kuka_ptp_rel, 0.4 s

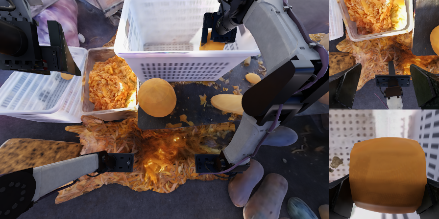R joints 4 125 124 -51 2 3, 540 -218 185, 62 1 -79, 0 -100 0, 83. L joints 11 85 110 -88 5 11, 273 294 314, 46 0 -89, -2 -100 -1, 87. Camera 74 1 564, 32 0 -95, 1 -100 0

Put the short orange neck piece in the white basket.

R: PTP_REL {A1 -0.04, A2 5.59, A3 0.95, A4 2.41, A5 1.12, A6 -0.95}
R: GRIP(76.1)
